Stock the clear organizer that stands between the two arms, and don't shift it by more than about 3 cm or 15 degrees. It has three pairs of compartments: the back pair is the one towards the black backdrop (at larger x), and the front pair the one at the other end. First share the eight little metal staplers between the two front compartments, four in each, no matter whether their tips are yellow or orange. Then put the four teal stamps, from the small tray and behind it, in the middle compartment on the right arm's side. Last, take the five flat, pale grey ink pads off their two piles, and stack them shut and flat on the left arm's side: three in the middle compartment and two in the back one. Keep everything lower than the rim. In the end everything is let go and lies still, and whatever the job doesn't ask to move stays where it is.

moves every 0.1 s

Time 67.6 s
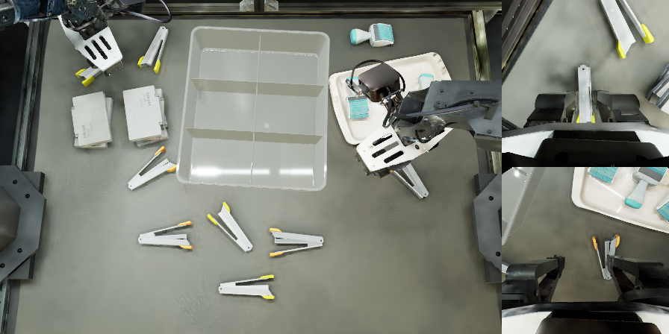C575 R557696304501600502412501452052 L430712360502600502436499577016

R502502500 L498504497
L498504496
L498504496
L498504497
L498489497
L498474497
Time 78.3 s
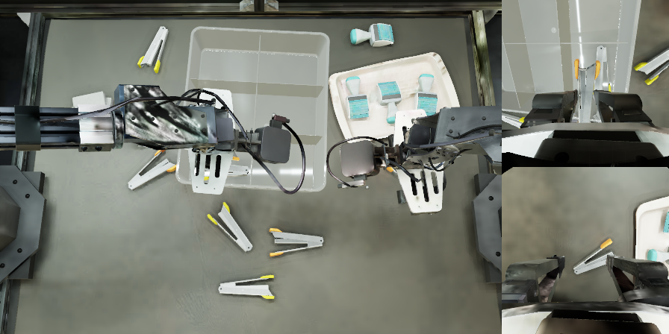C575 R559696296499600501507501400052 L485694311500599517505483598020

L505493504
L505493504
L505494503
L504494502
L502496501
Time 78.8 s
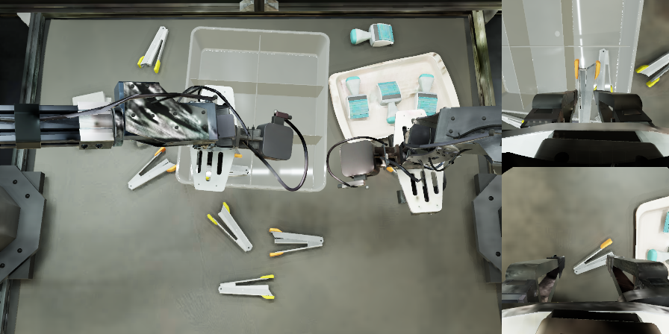C575 R559696296499600501507501400052 L486693311501599517505483598020

L501497501
L500498500
L500498500
L500498500
hold
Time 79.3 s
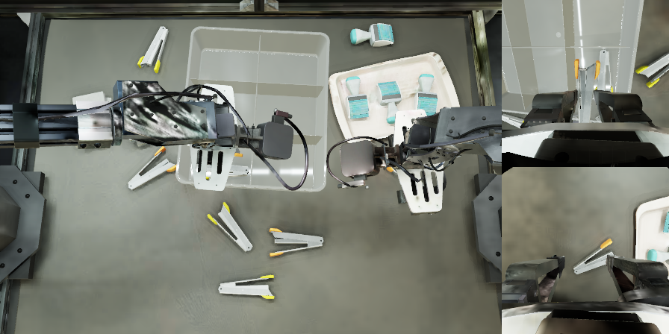C575 R559696296499600501507501400052 L486692312502599517505483598020

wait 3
L500517502
L501533504
L498542505
L496544504
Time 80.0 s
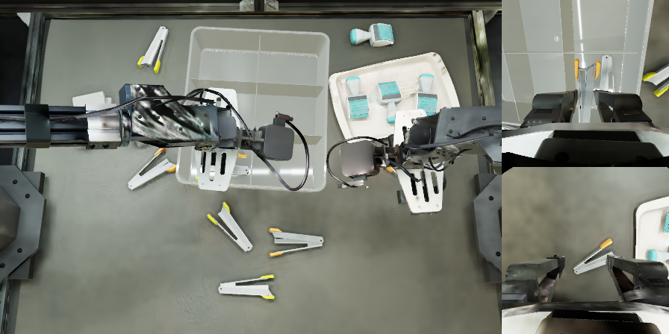C575 R559696296499600501507501400052 L488700313505598517505483598020

L495535502500499503490
L494528501500499503490
L494520500500499503490
L494514500
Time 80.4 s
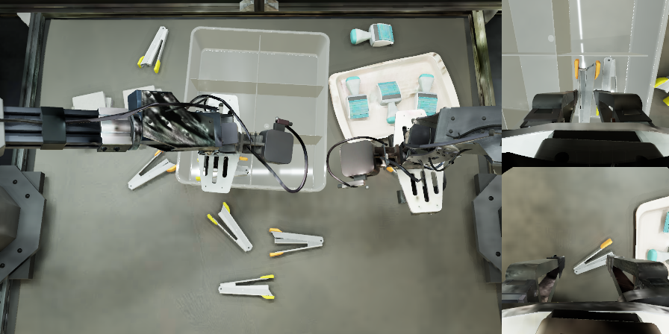C575 R559696296499600501507501400052 L488706314505598517505482598020

L494510500500499503514
L494510500500499503514
L494510499499499503512
L494510498
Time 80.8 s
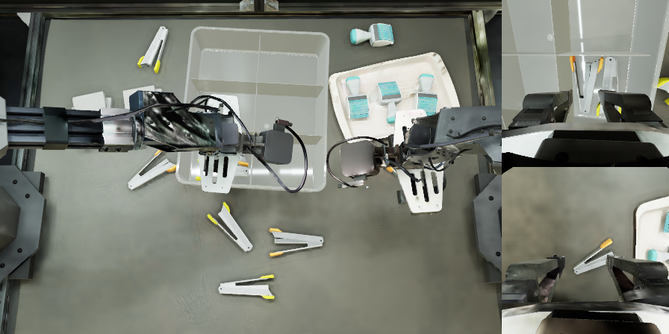C575 R559696296499600501507501400052 L488707314504598517505482598032

L495507499
L496504500
L497503500
L498502499
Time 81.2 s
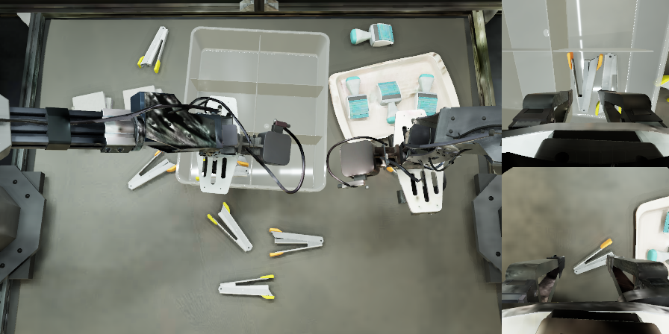C575 R559696296499600501507501400052 L487708314502599517505483598032

hold
R482500490 L499481498
R464500480 L499462496500499500500
R443499468 L479451501497484498500
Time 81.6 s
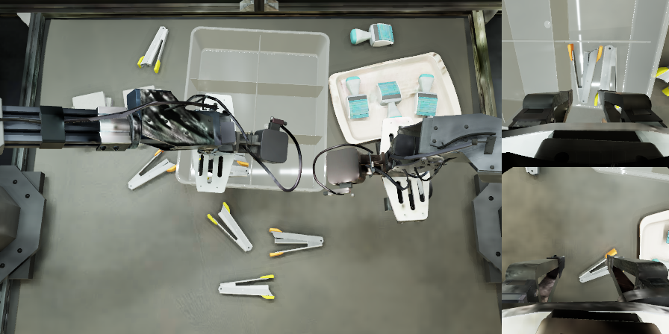C575 R552696292500600501506501400052 L484703313498599516501484599032

R433499462500500500500 L461448507494470496500
R428501459 L442465514491458495519
R427503458500501501500 L431484519490452495519
R439520465 L442498516492461495511
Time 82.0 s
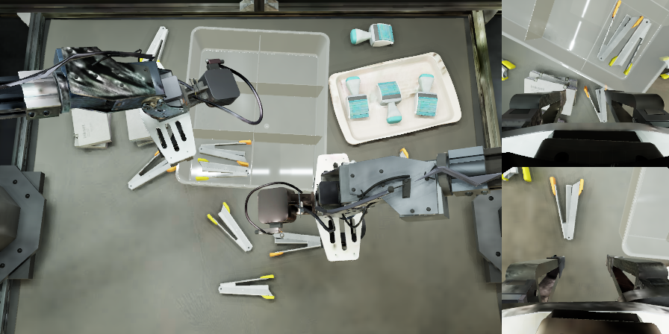C575 R528698278500600502505502400052 L463693319498600505453495588051

R451535471 L457503511494471495500
R469536484 L476507504497484496500
R482531493 L488509502498491498500
R491522498 L496506499499497499500
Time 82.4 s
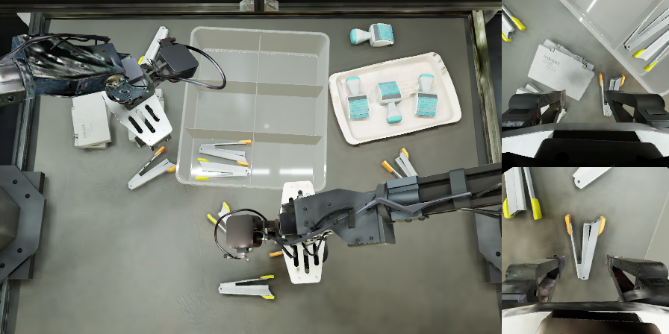C575 R519711273500600502506502400052 L454696321500600500435500576051

R494515499 L499502499
R497507499
R499502500
hold
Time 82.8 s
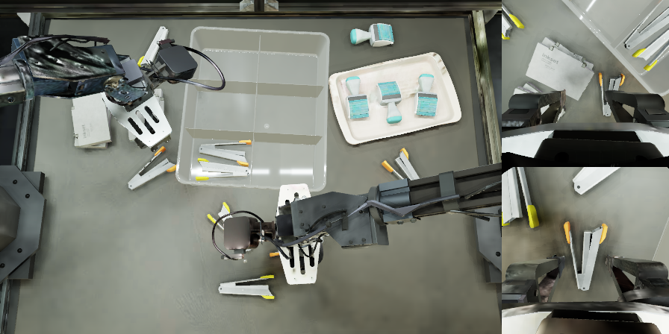C575 R517714273499600501505501400052 L454696320501600500435500576051

hold
R500500500500501500460
R500500500500501500460
R500500500500500500461
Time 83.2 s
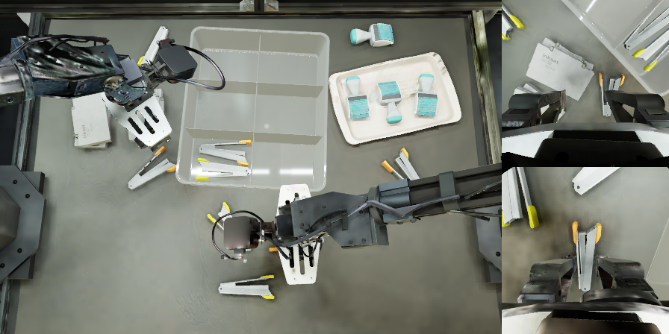C575 R517714273499600501505501400020 L454696321501600500435501576051

R500500500500500500479
R500500500500500500481
R500500500500500500481
R500500500500500500481
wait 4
R500485500
R500470500
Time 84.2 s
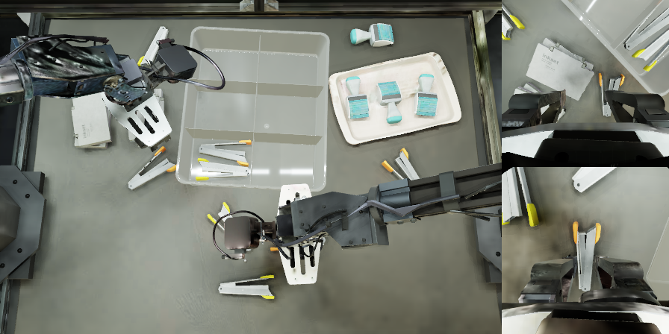C575 R519713273501600501505501400019 L454696321501600500435501576051

R498447503
R493429506499501503490
R489443530495503503490
R487464553491506502490
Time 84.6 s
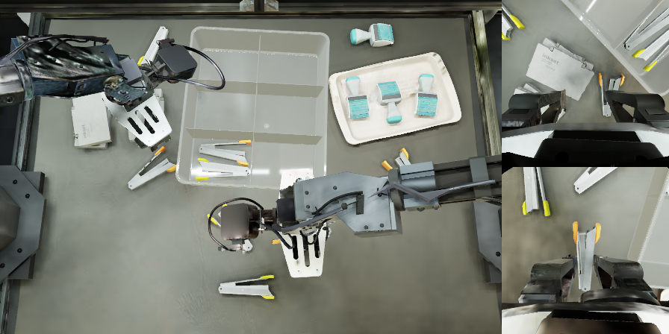C575 R518696277502600498505498400019 L454696321501600500435501576051

R486481568490509502490
R488489568490510502490
R490495549492507502490
R491496536494504502490
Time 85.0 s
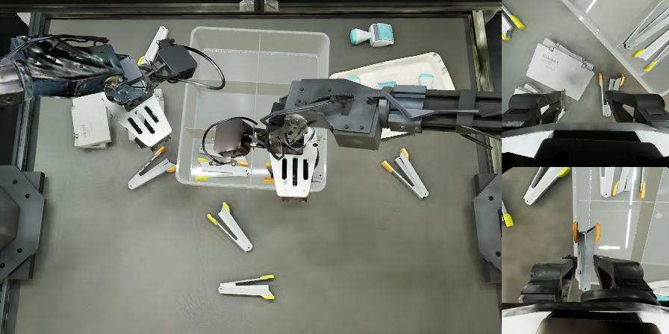C575 R516694298500599488495488401019 L454696321501600500435501576051

R492495523495502501490
R493495517496502501490
R495495510
R496495505
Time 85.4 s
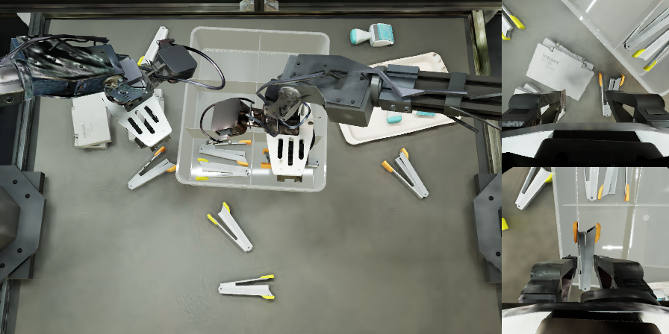C575 R515694303500599484493484402019 L454696321501600500435501576051

R496495503
R496495503
R496495503
R497496503
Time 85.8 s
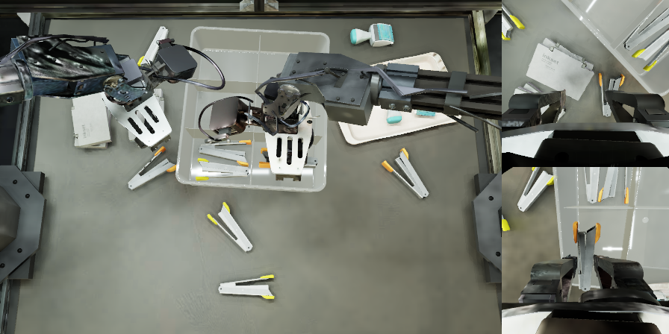C575 R514693303499599484493484402019 L454696321501600500435501576051

R498497502
R499499501
hold
hold
R500519498
